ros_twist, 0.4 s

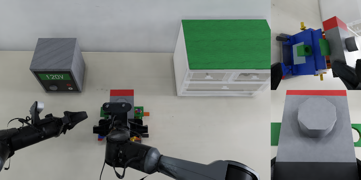R 280 52 180, 62 2 -78, 2 -100 -1, 84. L 280 200 200, 53 -72 -46, -8 -58 81, 99. Camera 4 4 865, 51 0 -86, 1 -100 0

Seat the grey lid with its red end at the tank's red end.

right_twist: {linear: {x: -0.002, y: 0.004, z: -0.020}, angular: {x: 0.02, y: 0.00, z: -0.03}}
right_gripper: {position: 0.043}
left_twist: {linear: {x: 0.000, y: 0.001, z: 0.001}, angular: {x: -0.01, y: 0.00, z: 0.01}}
left_gripper: {position: 0.099}
